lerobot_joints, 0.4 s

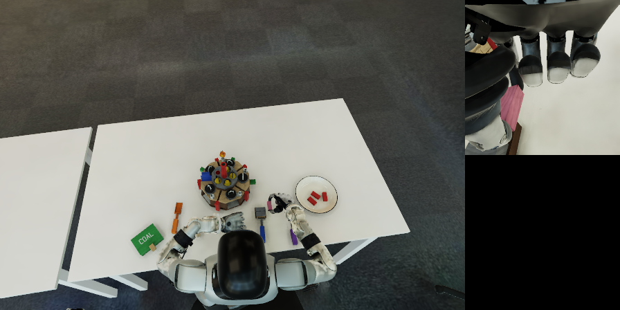R joints -9 -49 25 -8 -20 19 22, 313 -144 50, -2 50 -87, -100 0 2, 38, tips -13 -72 137, -15 -123 135, 2 -82 86, 16 -84 82, 28 -86 76. L joints -20 36 -32 -19 74 -48 -22, 232 12 64, 19 -1 -98, 1 -100 1, 51, tips 13 65 138, 10 130 135, 17 82 84, 30 83 78, 44 87 71. Camera -136 10 1121, 56 0 -83, -2 -100 -2
{"right_j1.pos": -9.4, "right_j2.pos": -49.1, "right_j3.pos": 25.1, "right_j4.pos": -8.0, "right_j5.pos": -20.1, "right_j6.pos": 18.5, "right_j7.pos": 22.4, "right_grip.pos": 50, "right_thumb_x.pos": -13.5, "right_thumb_y.pos": -72.2, "right_thumb_z.pos": 136.8, "right_index_x.pos": -14.8, "right_index_y.pos": -123.2, "right_index_z.pos": 135.2, "right_middle_x.pos": 1.6, "right_middle_y.pos": -82.4, "right_middle_z.pos": 85.8, "right_ring_x.pos": 15.6, "right_ring_y.pos": -84.0, "right_ring_z.pos": 81.7, "right_little_x.pos": 28.3, "right_little_y.pos": -86.4, "right_little_z.pos": 75.8, "left_j1.pos": -20.3, "left_j2.pos": 35.8, "left_j3.pos": -31.9, "left_j4.pos": -18.7, "left_j5.pos": 74.1, "left_j6.pos": -48.3, "left_j7.pos": -21.9, "left_grip.pos": 66, "left_thumb_x.pos": 12.7, "left_thumb_y.pos": 65.2, "left_thumb_z.pos": 138.5, "left_index_x.pos": 10.1, "left_index_y.pos": 130.0, "left_index_z.pos": 135.4, "left_middle_x.pos": 17.0, "left_middle_y.pos": 81.7, "left_middle_z.pos": 84.4, "left_ring_x.pos": 30.2, "left_ring_y.pos": 83.3, "left_ring_z.pos": 78.2, "left_little_x.pos": 43.8, "left_little_y.pos": 86.8, "left_little_z.pos": 71.1}

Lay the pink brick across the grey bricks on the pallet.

{"right_j1.pos": -8.3, "right_j2.pos": -46.9, "right_j3.pos": 27.0, "right_j4.pos": -14.2, "right_j5.pos": -23.2, "right_j6.pos": 25.1, "right_j7.pos": 21.8, "right_grip.pos": 0, "right_thumb_x.pos": -13.5, "right_thumb_y.pos": -72.2, "right_thumb_z.pos": 136.8, "right_index_x.pos": -14.8, "right_index_y.pos": -123.2, "right_index_z.pos": 135.2, "right_middle_x.pos": 1.6, "right_middle_y.pos": -82.4, "right_middle_z.pos": 85.9, "right_ring_x.pos": 15.6, "right_ring_y.pos": -84.0, "right_ring_z.pos": 81.6, "right_little_x.pos": 28.3, "right_little_y.pos": -86.4, "right_little_z.pos": 75.8, "left_j1.pos": -20.3, "left_j2.pos": 35.8, "left_j3.pos": -31.9, "left_j4.pos": -18.7, "left_j5.pos": 74.1, "left_j6.pos": -48.3, "left_j7.pos": -21.9, "left_grip.pos": 70, "left_thumb_x.pos": 12.9, "left_thumb_y.pos": 66.0, "left_thumb_z.pos": 138.3, "left_index_x.pos": 10.3, "left_index_y.pos": 129.3, "left_index_z.pos": 135.4, "left_middle_x.pos": 17.0, "left_middle_y.pos": 81.7, "left_middle_z.pos": 84.4, "left_ring_x.pos": 30.1, "left_ring_y.pos": 83.3, "left_ring_z.pos": 78.2, "left_little_x.pos": 43.8, "left_little_y.pos": 86.8, "left_little_z.pos": 71.1}
